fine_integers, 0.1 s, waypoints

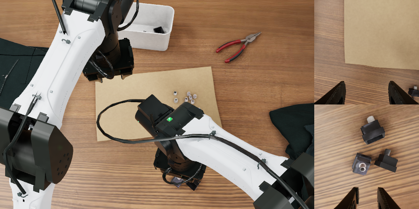R 225 -44 82, -4 -5 -100, -30 -95 6, 22. L 409 113 183, 2 2 -100, 21 -98 -1, 45. Camera 6 -7 910, 42 2 -91, 1 -100 -2
22523,-4359,8161,30534,-4636,-501,2235,40928,11277,18296,-31087,-3227,-305,4486

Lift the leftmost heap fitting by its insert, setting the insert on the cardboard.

22567,-4115,8140,30743,-4663,-52,2344,39348,11055,19712,-31080,-3497,-493,4544
